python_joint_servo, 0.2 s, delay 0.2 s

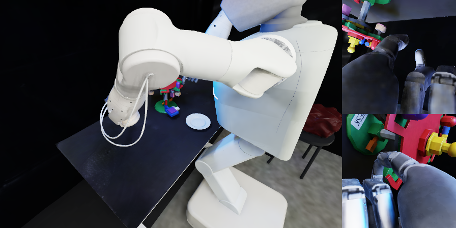R joints 139 -6 -67 114 67 -39 -1, 436 -67 169, 23 62 -75, -21 78 58, 0, tips -39 -91 193, -39 -95 193, -26 -75 100, -5 -78 93, 13 -85 83. L joints 129 -56 -80 94 -44 -40 21, 504 297 183, 34 -55 -77, 94 23 25, 22, tips -42 80 195, -42 109 195, -25 77 99, -4 79 94, 15 84 84. Camera -80 660 622, 51 -60 -62, -77 -64 0
right.servo_j([2.425, -0.106, -1.169, 1.994, 1.166, -0.676, -0.020])
right.gripper.move(0.000)
right.move_thumb(-0.039, -0.091, 0.193)
right.move_index(-0.039, -0.095, 0.193)
right.move_middle(-0.026, -0.075, 0.100)
right.move_ring(-0.005, -0.078, 0.093)
right.move_little(0.013, -0.085, 0.083)
left.servo_j([2.254, -0.969, -1.398, 1.634, -0.765, -0.693, 0.363])
left.gripper.move(0.022)
left.move_thumb(-0.042, 0.080, 0.195)
left.move_index(-0.042, 0.109, 0.195)
left.move_middle(-0.025, 0.077, 0.099)
left.move_ring(-0.004, 0.079, 0.094)
left.move_little(0.015, 0.084, 0.084)

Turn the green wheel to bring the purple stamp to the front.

right.servo_j([2.413, -0.156, -1.229, 1.928, 0.958, -0.557, -0.095])
right.move_middle(-0.026, -0.076, 0.100)
left.gripper.move(0.024)
left.move_index(-0.041, 0.109, 0.195)
